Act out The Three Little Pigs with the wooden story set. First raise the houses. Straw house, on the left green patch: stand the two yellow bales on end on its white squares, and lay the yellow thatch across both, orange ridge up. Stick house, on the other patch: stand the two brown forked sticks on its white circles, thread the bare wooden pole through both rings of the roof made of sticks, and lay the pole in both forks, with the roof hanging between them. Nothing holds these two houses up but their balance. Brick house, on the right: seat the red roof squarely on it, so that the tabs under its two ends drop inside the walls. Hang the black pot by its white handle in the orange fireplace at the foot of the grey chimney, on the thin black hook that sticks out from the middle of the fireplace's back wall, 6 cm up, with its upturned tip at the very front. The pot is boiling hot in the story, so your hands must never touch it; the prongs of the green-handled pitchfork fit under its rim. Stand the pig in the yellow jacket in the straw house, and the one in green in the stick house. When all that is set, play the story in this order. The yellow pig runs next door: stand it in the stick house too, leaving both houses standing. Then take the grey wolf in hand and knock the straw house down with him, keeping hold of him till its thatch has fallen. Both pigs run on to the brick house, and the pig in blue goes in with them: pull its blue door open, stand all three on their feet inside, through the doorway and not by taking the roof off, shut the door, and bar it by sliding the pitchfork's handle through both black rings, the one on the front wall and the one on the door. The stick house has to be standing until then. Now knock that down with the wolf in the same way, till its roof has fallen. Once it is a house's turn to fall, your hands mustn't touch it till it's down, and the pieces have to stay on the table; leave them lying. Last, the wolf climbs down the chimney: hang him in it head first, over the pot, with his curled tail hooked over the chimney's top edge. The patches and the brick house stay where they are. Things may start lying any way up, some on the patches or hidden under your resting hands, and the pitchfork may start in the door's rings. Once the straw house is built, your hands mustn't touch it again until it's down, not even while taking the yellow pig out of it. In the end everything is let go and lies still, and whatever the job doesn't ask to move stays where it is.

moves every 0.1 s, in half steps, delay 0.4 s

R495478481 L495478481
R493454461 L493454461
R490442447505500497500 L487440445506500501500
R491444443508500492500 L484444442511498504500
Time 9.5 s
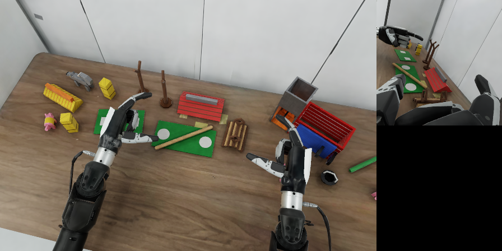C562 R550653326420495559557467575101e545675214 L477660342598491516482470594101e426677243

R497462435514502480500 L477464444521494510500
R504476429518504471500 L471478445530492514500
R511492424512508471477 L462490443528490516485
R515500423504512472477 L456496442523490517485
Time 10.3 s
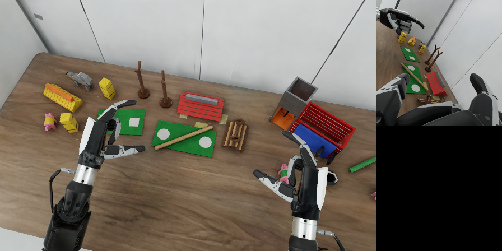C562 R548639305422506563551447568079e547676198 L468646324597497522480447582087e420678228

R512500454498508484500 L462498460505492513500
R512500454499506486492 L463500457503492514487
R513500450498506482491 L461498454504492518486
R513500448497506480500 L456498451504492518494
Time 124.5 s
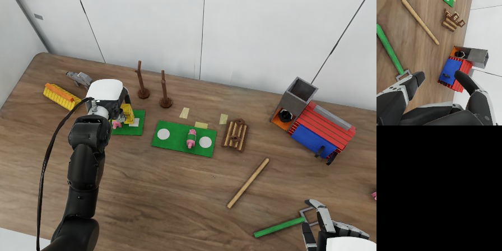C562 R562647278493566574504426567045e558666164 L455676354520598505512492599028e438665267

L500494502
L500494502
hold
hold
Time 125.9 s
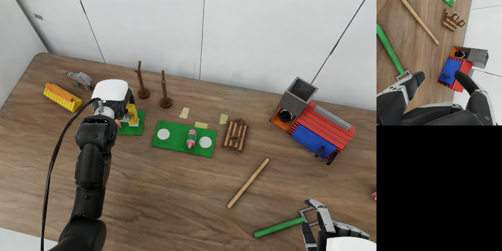C562 R562647278493566574504426567045e558666164 L456677355521598506512491599028e442665266

L500506498500500498505
L501506498
L501504498
L502504500
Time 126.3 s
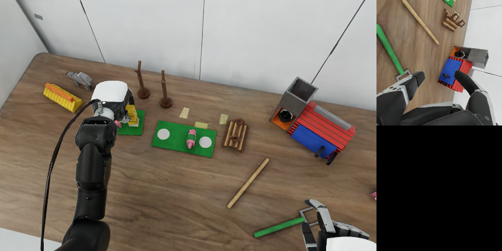C562 R562647278493566574504426567045e558666164 L457678355522597506512491599028e444666265

L506498499500500500523
L508492498500500500523
L508494498500500500513
L502496500500500500505
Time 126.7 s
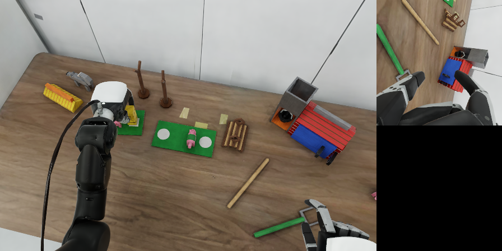C562 R562647278493566574504426567045e558666164 L456678355522597506512491599028e444666265

hold
hold
hold
hold
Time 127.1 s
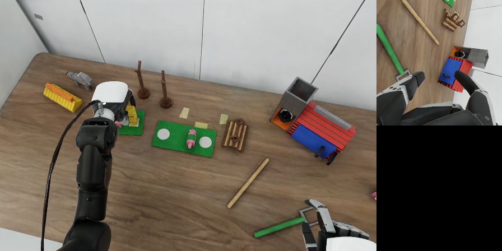C562 R562647278493566574504426567045e558666164 L457678354522597506512491599047e444666265

L500476500
L500452498
L497436503501502498500
L493436506503504493500
L467448516502510491500
L438458525502514489500
L428470525501510494500
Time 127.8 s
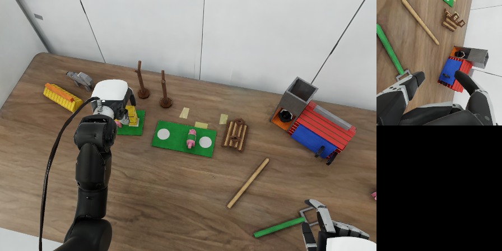C562 R562647278493566574504426567045e558666164 L458672353523597505513492599047e444664268

L420484527502506501496
L422492528502508508500
L418498529503508512500
L436496523502504510500
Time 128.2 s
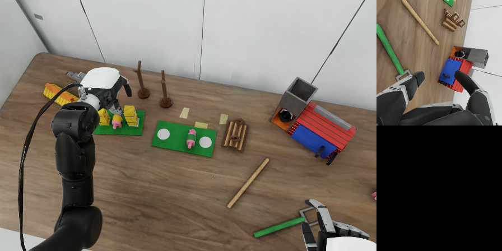C562 R562647278493566574504426567045e558666164 L451663356531595503521490597047e437661274

L437500521502504510500e426484507
L434504526505506513500e413480506
L416512528505504519500
L432514516500500516500
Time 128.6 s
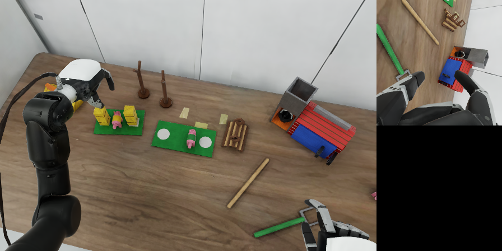C562 R562647278493566574504426567045e558666164 L438662361526597502528490595047e423657278

L440516516499504515493
L438516523504508516493e428472498
L426520525502506518500e418464499
L430514516502500518500
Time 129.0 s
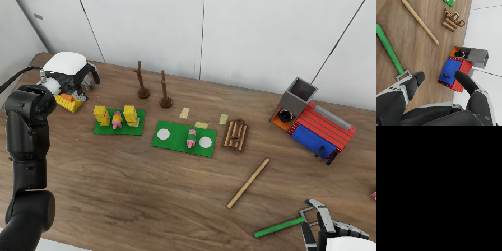C562 R562647278493566574504426567045e558666164 L426663365518598504531491595047e412653279

L434520515499502515500
L441520520501506514500
L441522518499506515500e447462502
L444514517501504512500e447460500
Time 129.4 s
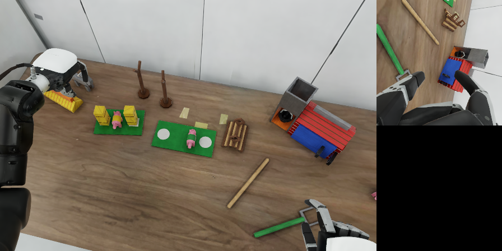C562 R562647278493566574504426567045e558666164 L416665369509599506535491593043e402649279

L457508510500502510500
L467512508499500506500
L477512507499502502500
L479514507499504502500e474472504
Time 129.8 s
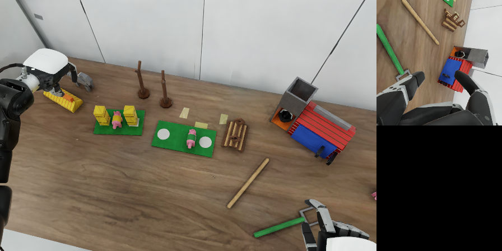C562 R562647278493566574504426567045e558666164 L407668373502600507541493591043e395644279

L481512506e472470502
L473508506499500506500
L474508504
L483506506499502502500
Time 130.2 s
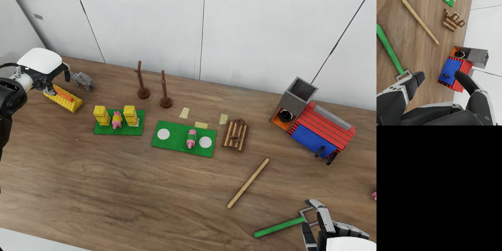C562 R562647278493566574504426567045e558666164 L404671374501600506543494590043e391640279

L485508506e487476505
L489504505e484476504
L486502501
L490500500
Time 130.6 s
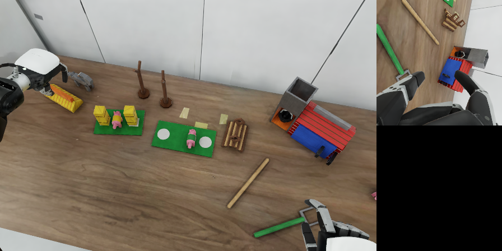C562 R562647278493566574504426567045e558666164 L399672375498600505543496590043e388636280

hold
hold
hold
L495516503
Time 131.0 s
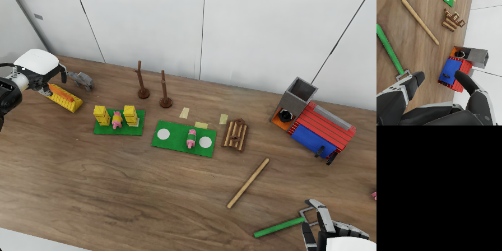C562 R562647278493566574504426567045e558666164 L398673375498600505544497590043e386634280

L493528504
L494532499
L500530498
L502526500e497492505
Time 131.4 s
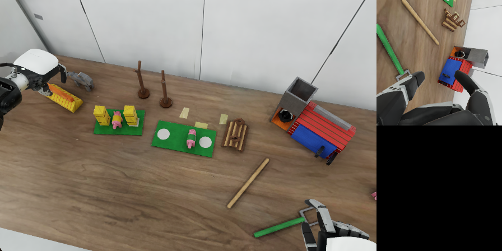C562 R562647278493566574504426567045e558666164 L398673376498600506544495590043e386634280

L500526498e495488505
L494522499
L490516500
L494510501
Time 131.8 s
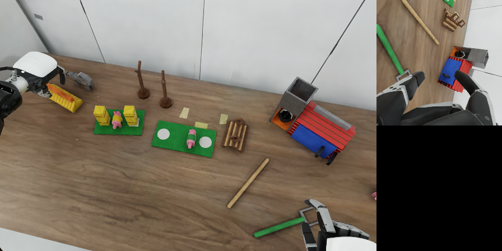C562 R562647278493566574504426567045e558666164 L397678376500600506543495590043e387634281

L499508502500502502476
L497508503500502502476
L499506502500502500492
L500506500e497486505
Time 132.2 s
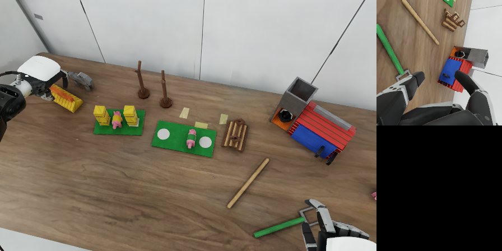C562 R562647278493566574504426567045e558666164 L396681376498600505543496590043e387633281

L502506500498502500484e495484505
L498506500499502504484
L494502501499500504493
L496502499499500502493
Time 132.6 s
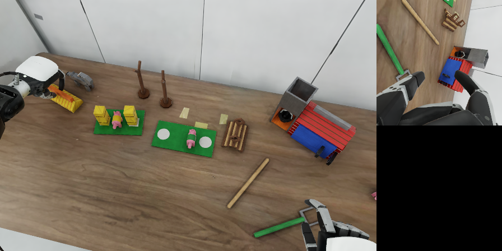C562 R562647278493566574504426567045e558666164 L396682377500600506544495590016e387632282

L496502499500500500493
hold
hold
hold
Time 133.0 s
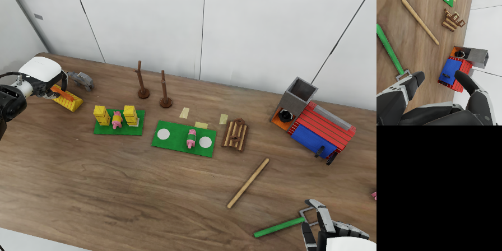C562 R562647278493566574504426567045e558666164 L396682377498600506545496589011e387631283

hold
L500478500
L502458500
L508446498502496500493
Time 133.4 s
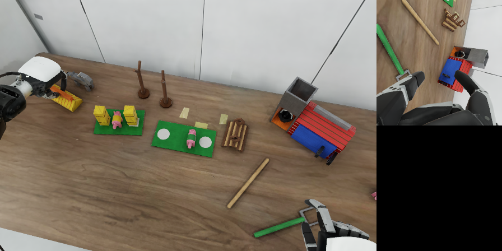C562 R562647278493566574504426567045e558666164 L396682377498600505545496589011e386630282

L515438501506490499493
L536440494506482490493
L555442487509476484493
L571444479507476476493
L580446475506476472493
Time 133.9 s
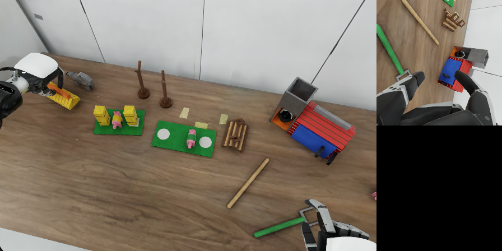C562 R562647278493566574504426567045e558666164 L397673376498600506539496592011e384630281

L582456475507480476493
L584460474508486480493
L576466474506488482493
L582474471507490486493
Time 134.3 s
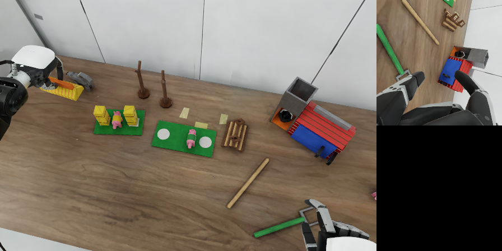C562 R562647278493566574504426567046e558666164 L406663373510599510519488597011e384634279

L587482467506492490493
L594486464504496493493
L567490478503500493493
L565492479501498498493e572532502
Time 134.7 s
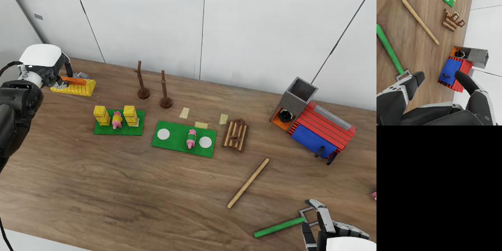C562 R562647278493566574504426567046e558666164 L416657369512598516509483598011e392642278

L562494473499492504493e585530503
L579494469499494502493
L575496477498500500493
L557498481495498505493
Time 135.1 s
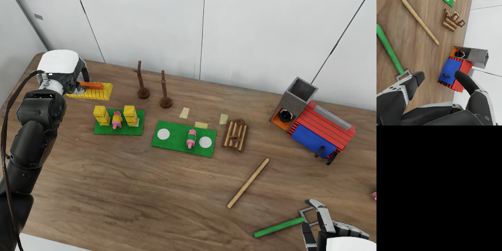C562 R562647278493566574504426567046e558666164 L427656364511598518505482598011e407652278

L541502482492492508493e653526485
L547508483490494500493
L554514483490498494493
L538510487492496500493
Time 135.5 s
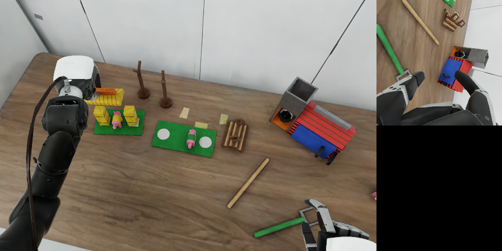C562 R562647278493566574504426567046e558666164 L436656359503599516500484599011e422656278

L521502493496496501493e564496491
L521504495494498501493
L521508493493496504493
L517508494491494506493e550488495
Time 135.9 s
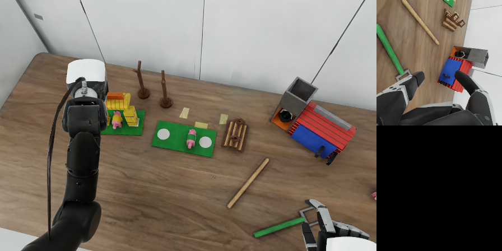C562 R562647278493566574504426567046e558666164 L442658356499599510496489599011e441658276

L517506494493496504493e552488494
L518504498
L513498501
L504496501
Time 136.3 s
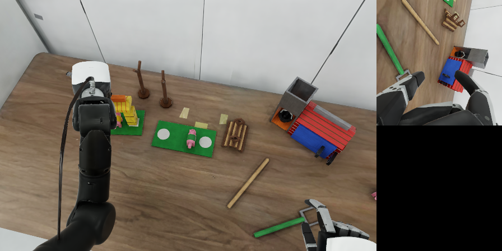C562 R562647278493566574504426567046e558666164 L443660355494600505491494599011e449657275

L502494501
L502494501
L502494501
hold
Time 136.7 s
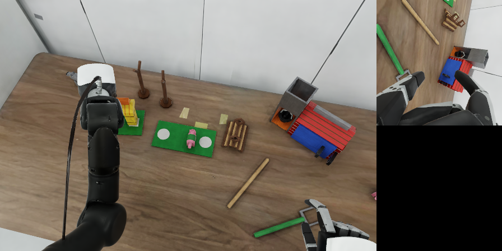C562 R562647278493566574504426567046e558666164 L445661354495600503491497600011e454656274

hold
hold
hold
L498500500501502498493
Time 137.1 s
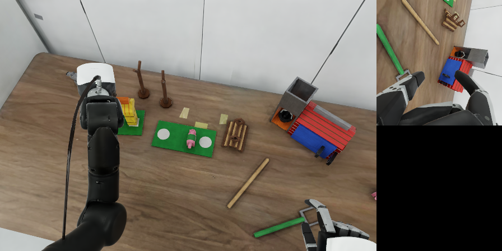C562 R562647278493566574504426567046e558666164 L446660354495600503491496600011e454656274

L498500500503502495493
L498500500503504493493
L498502500503504493493e519500492
L498508500e524500488
L498516499501500496493
L504518499
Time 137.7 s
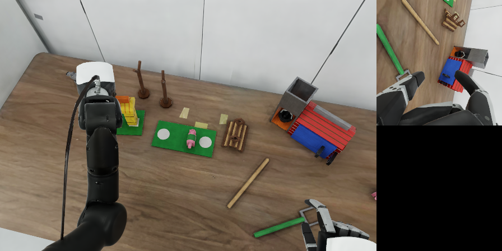C562 R562647278493566574504426567046e558666164 L446659355498600505493495600011e455656274

L501520498
L501518498
L503516497
L503512497e513500493
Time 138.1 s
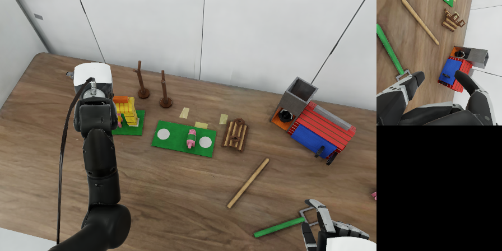C562 R562647278493566574504426567046e558666164 L445661355499600507494492600011e456657272

L504508499500500498514e513498495
L503506497498500499510
L502502500500502498506
hold
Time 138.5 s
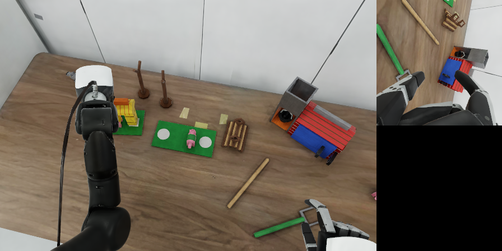C562 R562647278493566574504426567046e558666164 L445663355499600507494493600011e457658271

L500504498
L500504500
L504498499498500500523
L508494498498500500523
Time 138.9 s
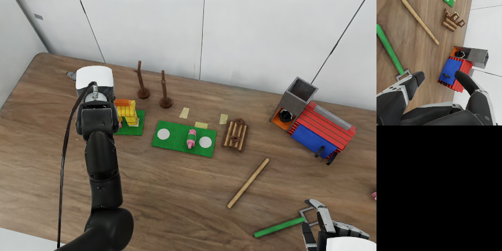C562 R562647278493566574504426567046e558666164 L445663355499600507494493600012e458657271

L506494501500500500514
L504496501500500500505
hold
hold
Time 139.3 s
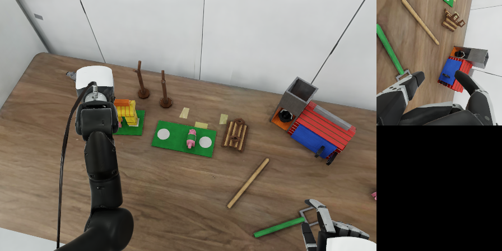C562 R562647278493566574504426567046e558666164 L446663355500600507494493600030e458657271

hold
L504478499
L508454498
L513440503504502501500
L514440507509506502500
L517458510514516507500
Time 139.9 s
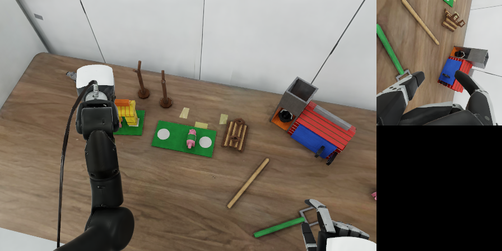C562 R562647278493566574504426567046e558666164 L446662355500600506494494600031e459656272

L520474514519524510500
L526486516520530514500
L524494515516532515500
L530498516511536514500
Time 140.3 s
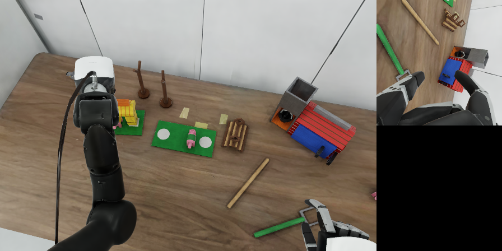C562 R562647278493566574504426567046e558666164 L449652355499599510499490599031e459654274

L529496518511536514500e431516512
L531496519509536512500e420510519
L525500521508536515500
L530502522507536513500
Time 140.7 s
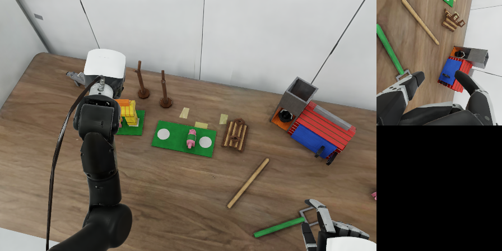C562 R562647278493566574504426567046e558666164 L456649359495597523523479595031e454656274

L538500522506538509500
L544500523505538505500e431482530
L547496524506538501500e424474536
L539502526505536505500
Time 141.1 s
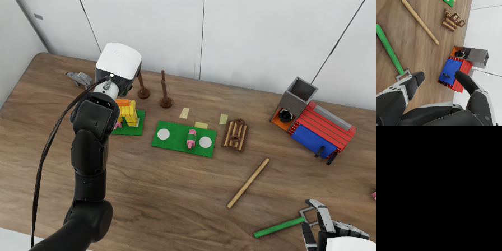C562 R562647278493566574504426567046e558666164 L464648363496595530548476584031e443657277

L536508524501536506500
L526506515500524502500
L521510512500522508500e457466528
L523516509499524513500e450458532
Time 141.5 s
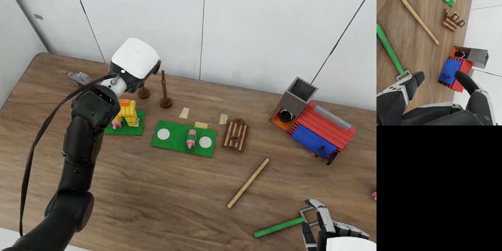C562 R562647278493566574504426567046e558666164 L474648367505594533569473567031e434653282

L511518514500520516500
L503518512500516516500
L503516505500516516500
L501516506500514516500
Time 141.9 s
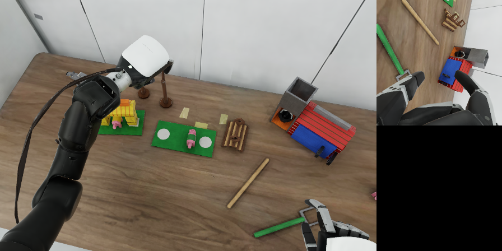C562 R562647278493566574504426567046e558666164 L481651368508595531581476553031e428648286

L499512506499512515500
L499512504499512515500
L497512505502514516500
L495512505502512516500
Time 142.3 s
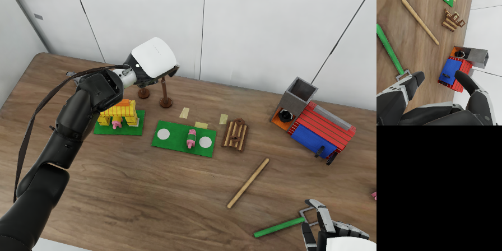C562 R562647278493566574504426567046e558666164 L482654370502595530589485544031e422640291

L493508506501506512500
L497502503499502506500e492480508
hold
L499496502
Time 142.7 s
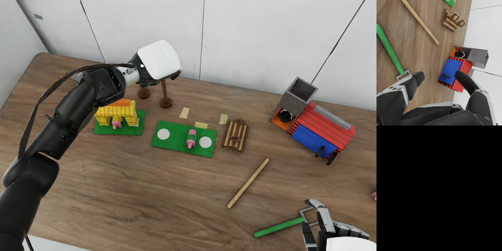C562 R562647278493566574504426567046e558666164 L482657370496595530593492537031e419635294

L497498503
hold
hold
hold
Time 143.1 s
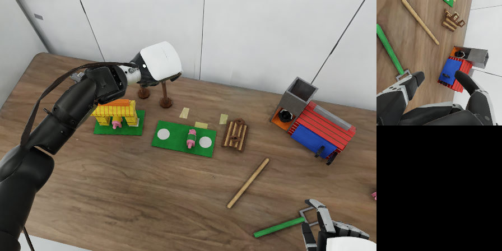C562 R562647278493566574504426567046e558666164 L482657371494595530593495535031e418632295

hold
hold
L499516502
L499528506
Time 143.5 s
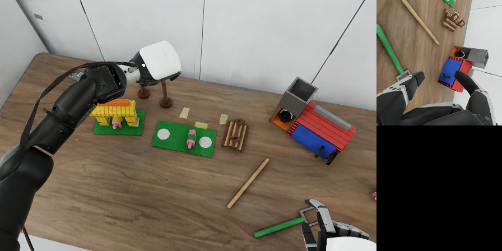C562 R562647278493566574504426567046e558666164 L482657371494595530593495536031e418632296

L497530505500500500500
L495532503e486488503
L500528502e485482506
L495526503501502506500
L491516506
L495514505
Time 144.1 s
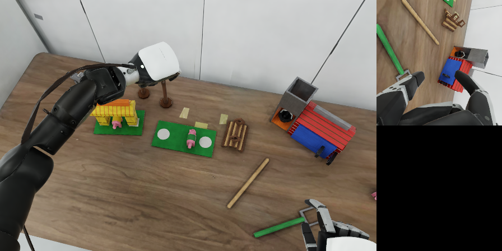C562 R562647278493566574504426567046e558666164 L482661372497595530593492536031e417632295

L499512502e493480506
L499510504500500502480e492474510
L496506509501502504480
L496500509501500504490
